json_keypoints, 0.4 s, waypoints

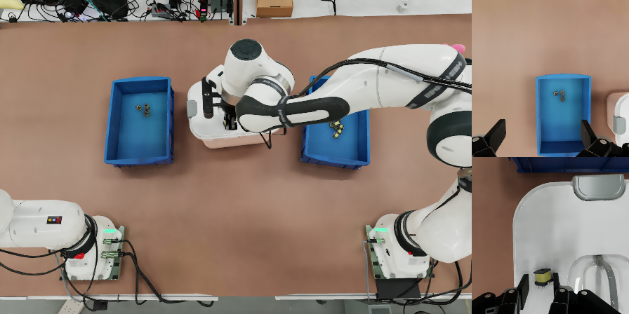R 356 53 179, -2 15 -99, 100 10 0, 33. L 569 474 472, 4 -4 -100, 4 -100 4, 90. Camera -87 23 1040, 35 0 -94, 0 -100 -1
{"right": {"points": [358.2, 34.6, 298.0, 329.9, 50.3, 179.4, 382.7, 55.4, 179.4]}, "left": {"points": [564.6, 479.2, 591.7, 571.2, 419.4, 474.4, 566.9, 528.8, 469.5]}}

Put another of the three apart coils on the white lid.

{"right": {"points": [365.9, 15.5, 337.6, 332.3, 30.5, 218.9, 396.7, 36.9, 219.1]}, "left": {"points": [564.6, 479.2, 591.8, 571.2, 419.4, 474.4, 566.9, 528.8, 469.6]}}
